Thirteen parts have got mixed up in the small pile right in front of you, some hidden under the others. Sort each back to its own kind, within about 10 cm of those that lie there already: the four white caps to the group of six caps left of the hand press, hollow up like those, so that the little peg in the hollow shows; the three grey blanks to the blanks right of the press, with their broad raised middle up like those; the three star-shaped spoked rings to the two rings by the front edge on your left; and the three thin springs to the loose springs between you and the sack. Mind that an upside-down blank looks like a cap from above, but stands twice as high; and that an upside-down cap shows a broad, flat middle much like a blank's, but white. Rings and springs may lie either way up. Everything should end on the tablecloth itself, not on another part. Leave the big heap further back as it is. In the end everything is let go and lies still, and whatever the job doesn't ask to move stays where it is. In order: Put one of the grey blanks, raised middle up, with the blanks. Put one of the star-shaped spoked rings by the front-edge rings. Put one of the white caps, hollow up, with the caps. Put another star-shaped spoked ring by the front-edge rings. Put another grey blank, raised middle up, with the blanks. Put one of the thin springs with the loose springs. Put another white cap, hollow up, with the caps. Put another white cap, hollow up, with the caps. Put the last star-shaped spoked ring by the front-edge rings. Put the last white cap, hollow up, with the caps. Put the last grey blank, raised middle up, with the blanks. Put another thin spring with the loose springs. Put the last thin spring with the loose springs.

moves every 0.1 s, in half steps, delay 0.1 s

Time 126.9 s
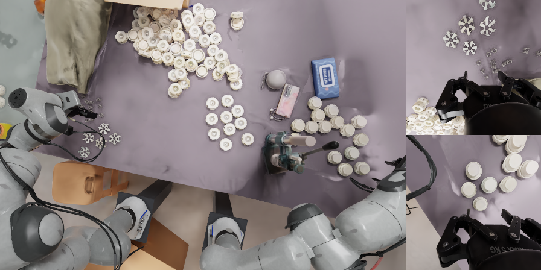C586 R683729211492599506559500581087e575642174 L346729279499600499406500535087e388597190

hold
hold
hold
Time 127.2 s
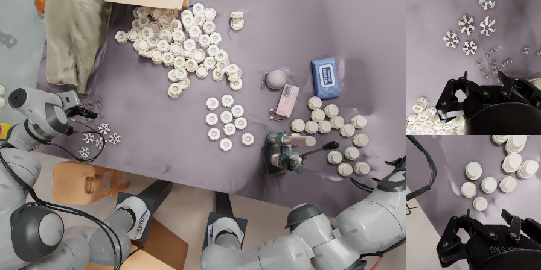C586 R683729211492599506559500581087e575642174 L346729279499600499406500535087e388597190

done
